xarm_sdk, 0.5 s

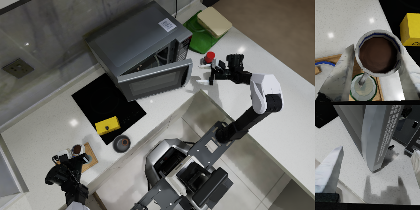R 347 -399 205, 78 54 -31, 57 -82 0, 89. L 463 336 141, 78 -31 -55, -35 -94 2, 52. Camera 164 69 926, 26 -23 -94, -66 -75 0
right.set_servo_cartesian([346.7, -399.2, 205.4, 179.2, -71.7, 35.8])
right.set_gripper_position(748)
left.set_servo_cartesian([463.4, 336.2, 140.6, 177.8, -56.7, -18.8])
left.set_gripper_position(437)

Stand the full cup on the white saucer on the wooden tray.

right.set_servo_cartesian([346.6, -399.4, 205.4, 179.2, -71.7, 35.8])
right.set_gripper_position(759)
left.set_servo_cartesian([460.7, 403.2, 138.1, 179.9, -57.4, -14.4])
left.set_gripper_position(91)
